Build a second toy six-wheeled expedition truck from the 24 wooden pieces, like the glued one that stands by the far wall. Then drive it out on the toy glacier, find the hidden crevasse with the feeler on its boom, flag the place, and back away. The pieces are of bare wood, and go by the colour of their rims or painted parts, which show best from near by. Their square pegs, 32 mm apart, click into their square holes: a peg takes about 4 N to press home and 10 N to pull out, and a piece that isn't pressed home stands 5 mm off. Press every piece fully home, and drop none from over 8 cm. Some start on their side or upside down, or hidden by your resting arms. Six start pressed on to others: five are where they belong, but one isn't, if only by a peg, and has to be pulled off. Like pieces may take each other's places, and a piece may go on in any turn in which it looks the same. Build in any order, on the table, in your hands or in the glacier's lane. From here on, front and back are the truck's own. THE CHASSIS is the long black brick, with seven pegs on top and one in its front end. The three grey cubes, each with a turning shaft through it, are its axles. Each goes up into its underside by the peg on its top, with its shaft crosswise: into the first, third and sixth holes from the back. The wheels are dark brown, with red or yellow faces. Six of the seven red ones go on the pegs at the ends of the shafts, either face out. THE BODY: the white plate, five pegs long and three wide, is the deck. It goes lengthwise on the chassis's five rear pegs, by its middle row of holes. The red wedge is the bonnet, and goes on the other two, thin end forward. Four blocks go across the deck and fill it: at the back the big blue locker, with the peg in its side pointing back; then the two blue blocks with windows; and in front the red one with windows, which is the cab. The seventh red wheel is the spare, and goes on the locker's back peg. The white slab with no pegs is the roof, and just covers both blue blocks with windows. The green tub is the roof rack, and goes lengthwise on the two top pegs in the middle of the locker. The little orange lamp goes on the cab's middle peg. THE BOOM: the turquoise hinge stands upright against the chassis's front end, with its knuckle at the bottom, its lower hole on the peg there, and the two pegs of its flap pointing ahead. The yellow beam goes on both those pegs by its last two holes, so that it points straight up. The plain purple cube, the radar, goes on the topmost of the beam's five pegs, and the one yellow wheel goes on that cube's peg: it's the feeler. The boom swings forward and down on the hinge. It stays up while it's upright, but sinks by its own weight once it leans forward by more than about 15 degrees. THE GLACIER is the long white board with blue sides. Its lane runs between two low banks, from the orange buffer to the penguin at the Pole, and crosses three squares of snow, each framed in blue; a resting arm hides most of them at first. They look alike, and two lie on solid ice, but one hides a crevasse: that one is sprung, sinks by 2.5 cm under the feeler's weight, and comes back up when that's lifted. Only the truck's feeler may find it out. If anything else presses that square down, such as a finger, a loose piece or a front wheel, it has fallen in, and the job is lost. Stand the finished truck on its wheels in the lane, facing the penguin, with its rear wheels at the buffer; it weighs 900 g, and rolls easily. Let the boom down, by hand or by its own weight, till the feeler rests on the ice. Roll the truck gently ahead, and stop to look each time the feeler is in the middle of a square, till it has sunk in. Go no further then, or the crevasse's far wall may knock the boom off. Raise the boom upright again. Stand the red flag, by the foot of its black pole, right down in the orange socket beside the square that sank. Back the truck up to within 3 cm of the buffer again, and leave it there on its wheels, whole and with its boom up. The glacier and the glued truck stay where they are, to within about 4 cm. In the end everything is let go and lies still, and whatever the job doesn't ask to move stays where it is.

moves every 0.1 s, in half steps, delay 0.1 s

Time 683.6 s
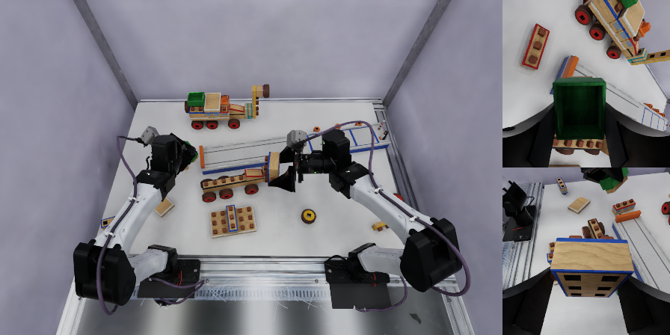C559 R506685350403519511512506599075 L436701381491556583569444546052

L362546532462488546490
L361554528463490540490
L362558525463490535490
L363564524465492531490
L365570523467492527490
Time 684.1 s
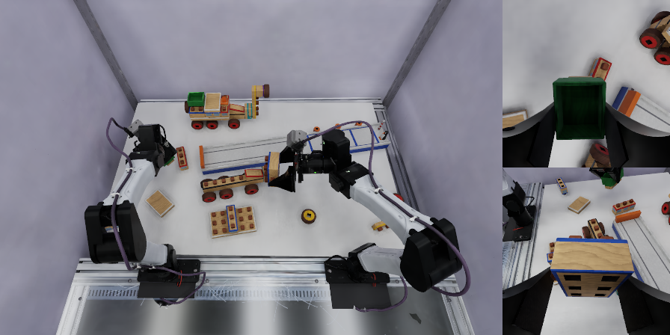C559 R506685350403519511512506599075 L411715387469570564575476562052

L374578521472492523490
L381582521479492518490
L411568521490494513490
L435552520500494510490
L463530520506496508490
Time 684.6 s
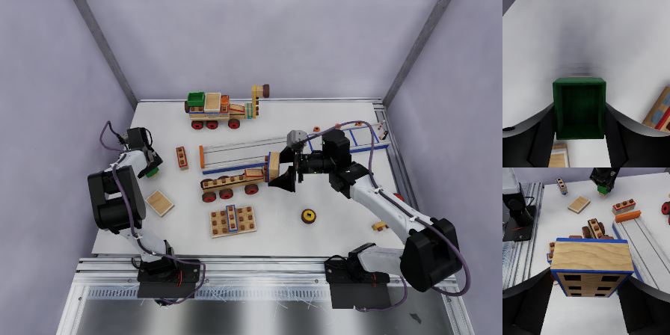C559 R506685350403519511512506599075 L391736386461581544573498568052

L480522513506496505490
L485518504
L488514497
L488506497
L488506497
